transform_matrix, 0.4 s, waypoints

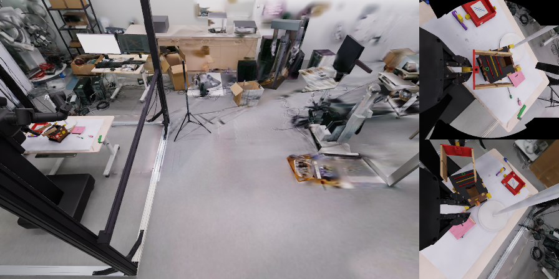R 471 -112 206, 9 34 -94, 70 -70 -18, 22. L 242 58 178, 30 -25 -92, -63 -78 0, 16. Camera -1253 -1711 1713, 67 -1 -74, -2 -100 0
right matrix: 0.713 0.695 0.093 0.471 0.634 -0.696 0.337 -0.112 0.299 -0.181 -0.937 0.206; gripper: 0.022
left matrix: 0.717 -0.629 0.301 0.242 -0.579 -0.777 -0.246 0.058 0.388 0.002 -0.921 0.178; gripper: 0.016

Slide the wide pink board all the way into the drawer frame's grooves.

right matrix: 0.960 0.271 0.074 0.485 0.260 -0.957 0.131 -0.127 0.106 -0.107 -0.989 0.171; gripper: 0.023
left matrix: 0.717 -0.629 0.301 0.242 -0.579 -0.777 -0.246 0.058 0.388 0.002 -0.922 0.178; gripper: 0.000
